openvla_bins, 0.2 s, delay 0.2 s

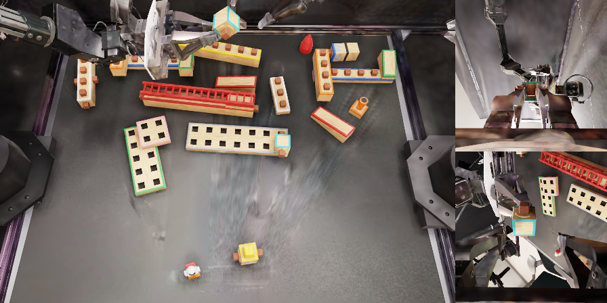R 36 -224 571, -70 53 47, 68 30 67, 64. L -24 -202 607, 98 -6 -19, 2 -90 43, 12. Camera 729, 0 -41 -91

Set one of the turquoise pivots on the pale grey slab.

128 128 128 128 128 128 238 128 128 128 128 128 128 0
